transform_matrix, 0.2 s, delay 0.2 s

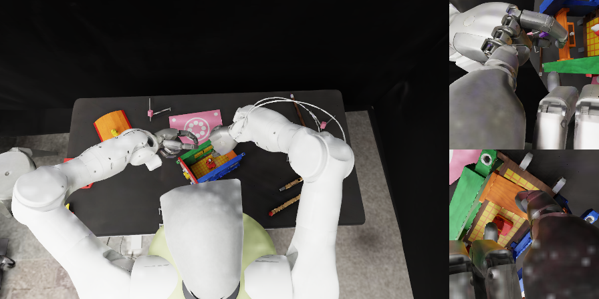R 454 -40 132, 35 8 -94, 35 -94 5, 36, tips -43 -70 201, -40 -113 199, -20 -74 103, 1 -77 96, 20 -84 87. L 440 59 186, -28 -90 -32, 64 7 -76, 34, tips -47 71 200, -44 114 200, -20 74 102, 0 76 96, 18 82 86. Camera 58 -20 1217, 33 -2 -94, -3 -100 1
right matrix: 0.872 0.348 0.345 0.454 0.343 -0.936 0.077 -0.040 0.350 0.052 -0.935 0.132; gripper: 0.036; thumb: -0.043 -0.070 0.201; index: -0.040 -0.113 0.199; middle: -0.020 -0.074 0.103; ring: 0.001 -0.077 0.096; little: 0.020 -0.084 0.087
left matrix: -0.710 0.645 -0.283 0.440 0.423 0.069 -0.904 0.059 -0.563 -0.761 -0.321 0.186; gripper: 0.034; thumb: -0.047 0.071 0.200; index: -0.044 0.114 0.200; middle: -0.020 0.074 0.102; ring: 0.000 0.076 0.096; little: 0.018 0.082 0.086

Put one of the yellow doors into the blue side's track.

right matrix: 0.884 0.353 0.307 0.431 0.350 -0.934 0.066 -0.034 0.310 0.049 -0.950 0.155; gripper: 0.081; thumb: -0.052 -0.049 0.203; index: -0.049 -0.136 0.202
left matrix: -0.711 0.644 -0.283 0.439 0.422 0.069 -0.904 0.059 -0.562 -0.762 -0.321 0.186; gripper: 0.036; index: -0.044 0.113 0.200
